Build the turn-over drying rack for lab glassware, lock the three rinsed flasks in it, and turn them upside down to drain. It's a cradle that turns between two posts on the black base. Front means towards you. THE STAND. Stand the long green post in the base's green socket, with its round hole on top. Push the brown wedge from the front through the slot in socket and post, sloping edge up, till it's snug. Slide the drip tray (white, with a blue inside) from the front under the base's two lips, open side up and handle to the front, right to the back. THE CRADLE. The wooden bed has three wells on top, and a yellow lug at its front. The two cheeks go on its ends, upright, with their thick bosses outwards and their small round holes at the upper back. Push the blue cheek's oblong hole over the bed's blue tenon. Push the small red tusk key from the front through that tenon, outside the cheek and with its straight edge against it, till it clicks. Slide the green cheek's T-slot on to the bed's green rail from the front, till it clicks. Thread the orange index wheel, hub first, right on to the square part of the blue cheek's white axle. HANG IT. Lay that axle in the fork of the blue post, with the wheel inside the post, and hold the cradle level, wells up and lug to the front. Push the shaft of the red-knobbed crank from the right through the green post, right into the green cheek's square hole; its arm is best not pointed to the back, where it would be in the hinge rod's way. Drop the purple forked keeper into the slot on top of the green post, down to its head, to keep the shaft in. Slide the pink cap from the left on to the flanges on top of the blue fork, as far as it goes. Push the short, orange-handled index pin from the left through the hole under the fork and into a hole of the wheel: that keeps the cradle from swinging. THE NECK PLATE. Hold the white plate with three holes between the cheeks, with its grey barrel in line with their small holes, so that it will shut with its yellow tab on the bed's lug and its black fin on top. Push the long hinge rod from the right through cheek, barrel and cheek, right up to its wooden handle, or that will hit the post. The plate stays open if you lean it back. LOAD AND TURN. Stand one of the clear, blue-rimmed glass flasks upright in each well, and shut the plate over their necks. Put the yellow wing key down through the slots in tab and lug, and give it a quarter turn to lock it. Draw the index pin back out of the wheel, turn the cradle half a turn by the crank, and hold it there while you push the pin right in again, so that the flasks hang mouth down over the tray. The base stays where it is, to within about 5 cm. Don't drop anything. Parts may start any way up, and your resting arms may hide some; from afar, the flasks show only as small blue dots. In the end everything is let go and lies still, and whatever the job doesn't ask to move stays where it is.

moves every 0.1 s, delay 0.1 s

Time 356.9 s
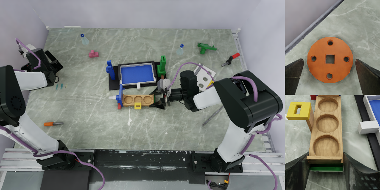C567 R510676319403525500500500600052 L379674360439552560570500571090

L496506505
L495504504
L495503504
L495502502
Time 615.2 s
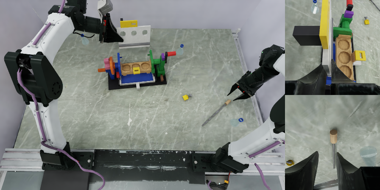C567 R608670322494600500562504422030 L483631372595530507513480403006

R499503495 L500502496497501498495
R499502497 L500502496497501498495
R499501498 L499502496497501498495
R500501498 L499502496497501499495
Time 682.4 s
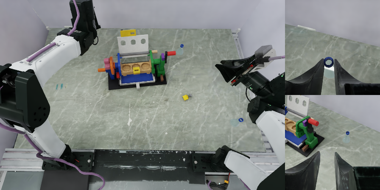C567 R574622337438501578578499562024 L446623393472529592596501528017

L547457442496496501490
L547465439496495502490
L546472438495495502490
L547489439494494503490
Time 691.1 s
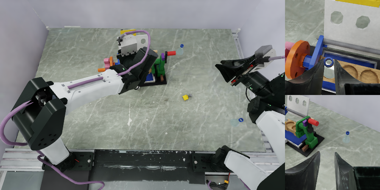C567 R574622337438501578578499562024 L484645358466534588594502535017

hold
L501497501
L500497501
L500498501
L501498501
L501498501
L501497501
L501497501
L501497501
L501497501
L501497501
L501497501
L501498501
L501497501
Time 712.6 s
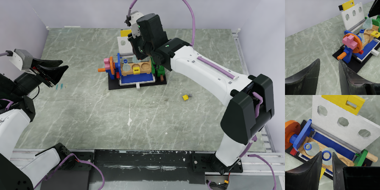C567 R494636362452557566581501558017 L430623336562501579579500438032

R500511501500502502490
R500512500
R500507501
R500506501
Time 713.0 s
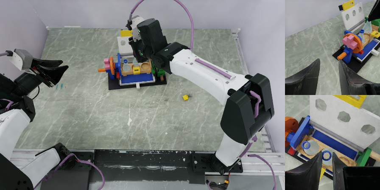C567 R494640361452558566582502558017 L430623336562501579579500438032

R500505501
R500507501500501501490
R501509499
R501508500499501501490
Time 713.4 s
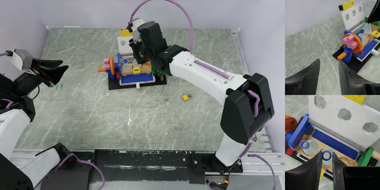C567 R494642361452557566582503557017 L430623336562501579579500438032

R500508500
R500506500
R499504500
R500504500
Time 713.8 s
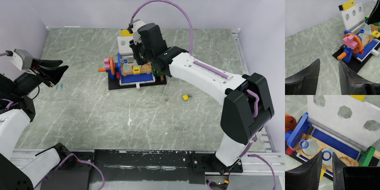C567 R494643361451557566582503557017 L430623336562501579579500438032

R500504500
R500504500
R500503500
R500503500
R500503500
R500503500
R500503500
R501503500
R500503500
R500503500
R500502500
hold
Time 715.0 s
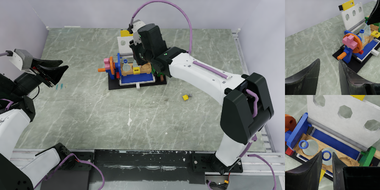C567 R494644361451557566582504557017 L430623336562501579579500438032

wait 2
R499503498
R497505496
R497506496
R498504498
R498502498
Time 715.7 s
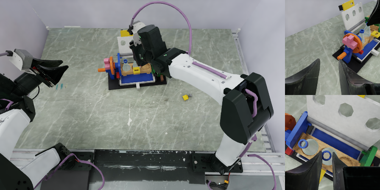C567 R494645361451557566582504557017 L430623336562501579579500438032

R499502499
R499502499
R500502499
R500502499
R500502499
R500502499
R500502499
R500502499
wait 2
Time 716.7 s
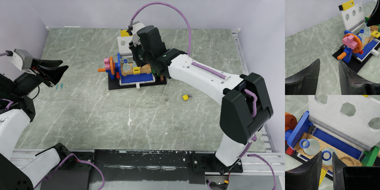C567 R494645360451557566582504557017 L430623336562501579579500438032

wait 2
R500501500
R500503500
R500505500500500501490
R501507500
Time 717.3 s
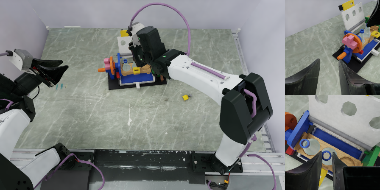C567 R493646360451557566582504557017 L430623336562501579579500438032

R501505500
R500502500
hold
hold
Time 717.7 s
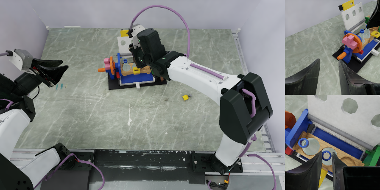C567 R493647360451557566582505557017 L430623336562501579579500438032

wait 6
R500500500500500500530
R500500500500500500530
R500500500500500500528
hold
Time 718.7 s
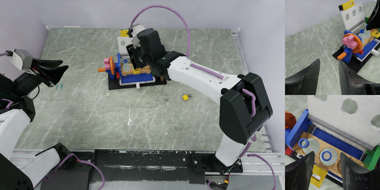C567 R493647360451556567582505557045 L430623336562501579579500438032

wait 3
R500489499501500500500
R501477499
R501467499
R501456499
R513447503500505502500
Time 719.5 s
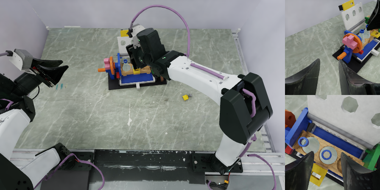C567 R494646360452558566582505556046 L430623336562501579579500438032

R528446505498511502500
R555465495491521500500
R577480487485530498500
R590488481483537499495
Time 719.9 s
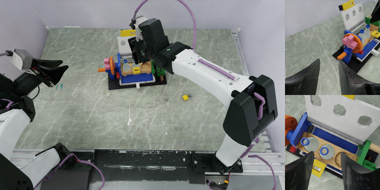C567 R499638360457560567587508549046 L430623336562501579579500438032

R594496474482540498495
R592503468482541498494
R590504465483541498500
R589505461485542498500
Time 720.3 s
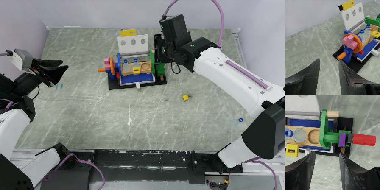C567 R523637355480571568598514514040 L430623336562501579579500438032

R588504458487542497500
R586504454489542496500
R584505452491542495500
R583507448492542494500
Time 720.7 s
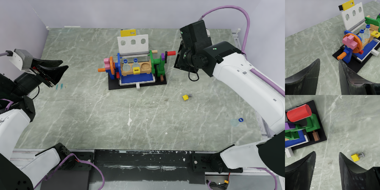C567 R546640344505579561596513475040 L430623336562501579579500438032

R582507446493542493500
R580508442494542492500
R578507440495542491500
R576509436496541490500
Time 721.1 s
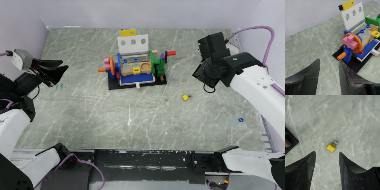C567 R567643331529582550579509440040 L430623336562501579579500438032

R574509434496541489500
R571510431497540487500
R568510429497539486500
R562512431497536485500
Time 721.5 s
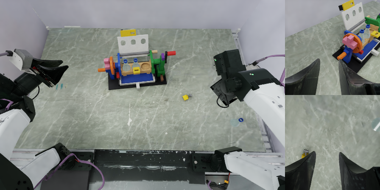C567 R586648314549581534551505414040 L430623336562501579579500438032

R557512432497533485500
R549512444499528485500
R542512454500524486500
R534510471500516488500
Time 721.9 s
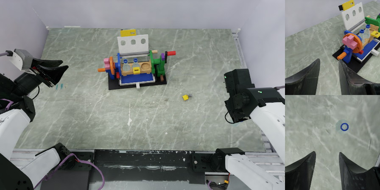C567 R600654298563576516522503402040 L430623336562501579579500438032

R529510483500510490500
R521505495499504493500
R515502499498501494500
R510497499497499495500
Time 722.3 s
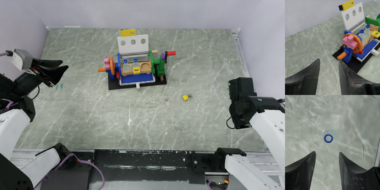C567 R606659294568573510510504401040 L430623336562501579579500438032

R508498495495499495500
R508498492494499495500
R508498490493499495500
R508498489493499495500
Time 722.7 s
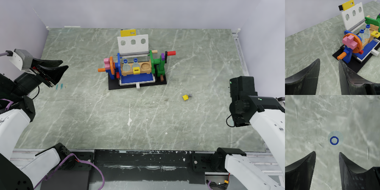C567 R607659296568572513511507401040 L430623336562501579579500438032

R508498488493500495500
R508498487493500495500
R508498487493500495500
R508498487493500495500
R508498487493500495500
R508498487493500495500
R508498487493500495500
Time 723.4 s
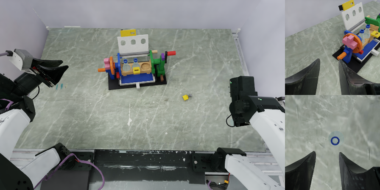C567 R607659296568572513512507401040 L430623336562501579579500438032

R507498488493500496500
R505498489494500497500
R503499492495500498500
R502499494497500499500
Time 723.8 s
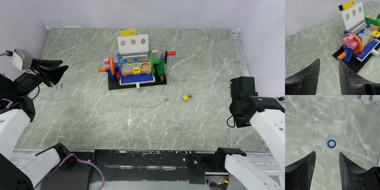C567 R608658295570571511512503401040 L430623336562501579579500438032

R501499495
R501499495
R501499495
R501499496
R501499496
R500499496
R500499496
R500499496
R500499496
R500499496
R500499497
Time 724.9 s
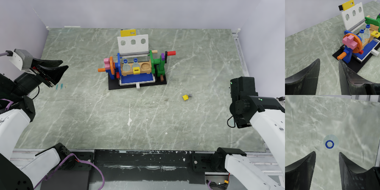C567 R608658294570570510512502401040 L430623336562501579579500438032

R500499498
hold
hold
hold
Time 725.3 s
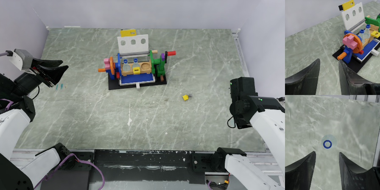C567 R609658293571570509512500401040 L430623336562501579579500438032

hold
R503505501
R505510502500501499500
R507515502
R508515505
R508513507
R506509508
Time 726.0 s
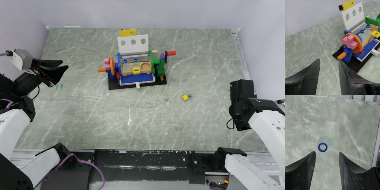C567 R610662291571570506510498401040 L430623336562501579579500438032

R505508509
R504509509
R504509507
R504509506
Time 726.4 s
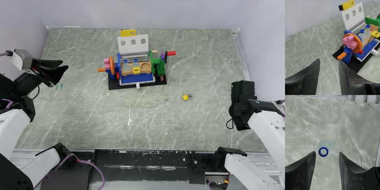C567 R611664292571570506510498401040 L430623336562501579579500438032

R504508507
R503507506
R502505506
R501504506
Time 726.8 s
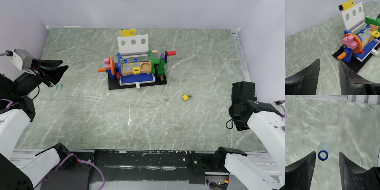C567 R613666292572569506510498401040 L430623336562501579579500438032

R501503506
R500503505
R500503504
R500504504
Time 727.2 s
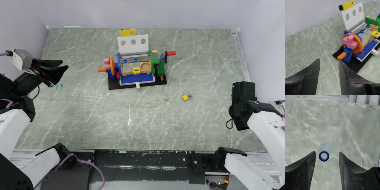C567 R613666293572569507511499401040 L430623336562501579579500438032

R500503504
R500503504
R500503504
R500503504
R500503504
R500503504
R499503503
R499502502
R498502501
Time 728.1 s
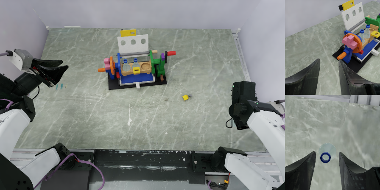C567 R613666293572569507511499401040 L430623336562501579579500438032

R498502501
R498502501
R498501501
R498501501
R498501501
R498501501
R498501501
R498501501
R498501501
R498501501
R499501501
hold
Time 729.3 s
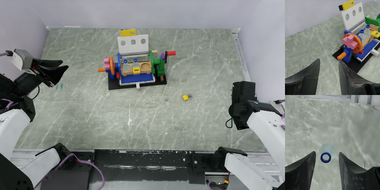C567 R613666293572569507511499401040 L430623336562501579579500438032

hold
hold
hold
R500500500500500500460
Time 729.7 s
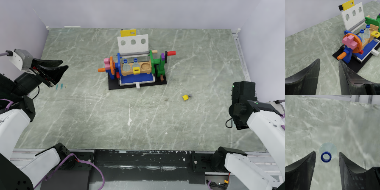C567 R613666294571570508511500401040 L430623336562501579579500438032

R500500500499500500460
R500500500499500500474
R500500500499500500484
R500500500500500500484
